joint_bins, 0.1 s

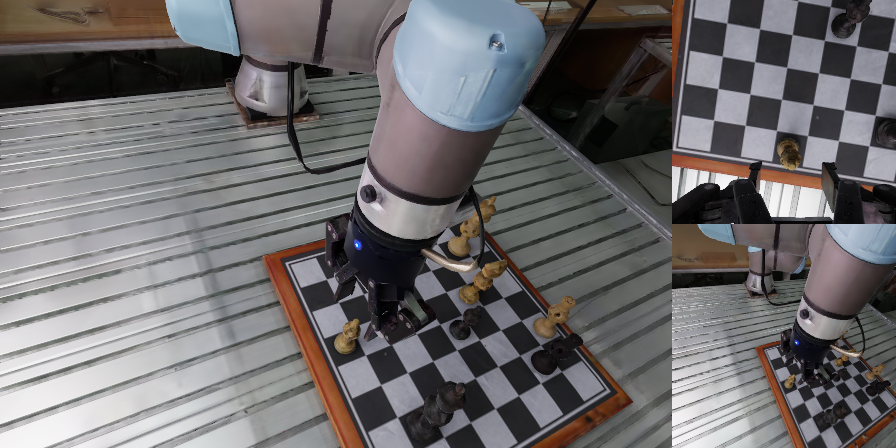R joints 66 -74 106 -122 -90 57, 558 -99 106, -1 0 -100, 98 17 -1, 52. Camera 722 -272 500, -55 39 -74, 42 89 16

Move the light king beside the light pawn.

128 128 128 128 128 128 149
